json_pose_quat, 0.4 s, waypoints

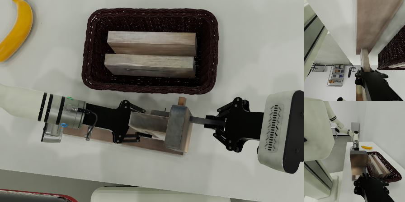R 232 -193 205, 16 77 -61, 98 -17 4, 9. L 236 -55 111, -13 -88 -46, 99 -15 1, 28. Camera 134 -200 850, 21 17 -96, 3 -98 -17
{"right": {"position": [0.232, -0.193, 0.205], "rotation": [0.269, -0.682, -0.585, -0.347], "gripper": 0.009}, "left": {"position": [0.236, -0.055, 0.111], "rotation": [0.341, 0.650, 0.554, -0.393], "gripper": 0.028}}

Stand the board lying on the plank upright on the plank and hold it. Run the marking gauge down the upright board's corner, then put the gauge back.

{"right": {"position": [0.229, -0.192, 0.124], "rotation": [0.272, -0.681, -0.586, -0.345], "gripper": 0.000}, "left": {"gripper": 0.000}}
